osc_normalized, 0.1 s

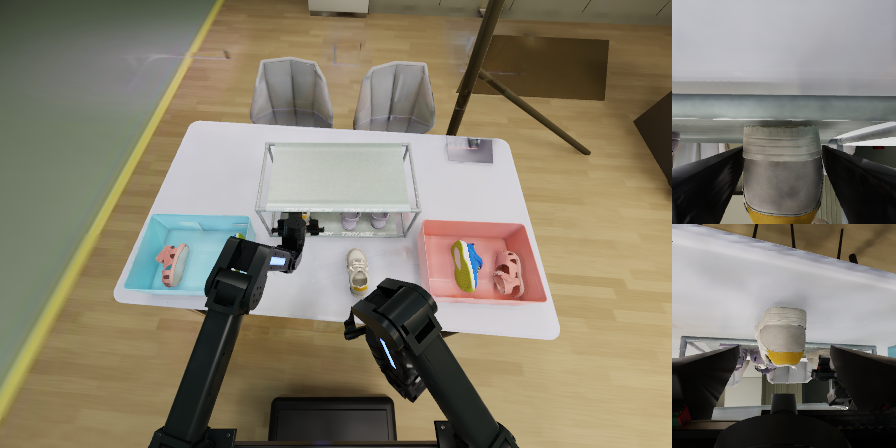R 282 -95 63, 77 17 -61, -22 98 0, 82. L 593 112 30, 84 -3 -55, 3 100 -1, 59. Camera 151 -1 859, 45 -1 -89, -2 -100 0

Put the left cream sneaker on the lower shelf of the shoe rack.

[0.000, 0.000, 0.000, 0.000, 0.000, 0.000, -1.00, 0.000, 0.000, -0.003, -0.006, 0.005, 0.005, 0.54]
